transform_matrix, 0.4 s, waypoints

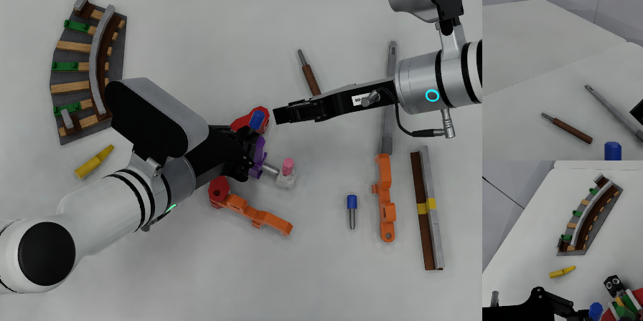R 391 -48 208, 12 76 -64, 54 -59 -60, 27. L 378 6 162, 57 -55 -62, -64 -76 8, 7. Camera 110 14 790, 35 0 -93, 0 -100 0
right matrix: 0.835 0.537 0.117 0.391 0.271 -0.588 0.762 -0.048 0.478 -0.605 -0.637 0.208; gripper: 0.027
left matrix: 0.515 -0.642 0.568 0.378 -0.348 -0.762 -0.547 0.006 0.784 0.084 -0.616 0.162; gripper: 0.007

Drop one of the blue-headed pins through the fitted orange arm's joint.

right matrix: 0.833 0.542 0.114 0.398 0.276 -0.585 0.763 -0.010 0.480 -0.603 -0.637 0.183
left matrix: 0.514 -0.644 0.567 0.378 -0.349 -0.761 -0.547 0.006 0.784 0.083 -0.615 0.162; gripper: 0.000
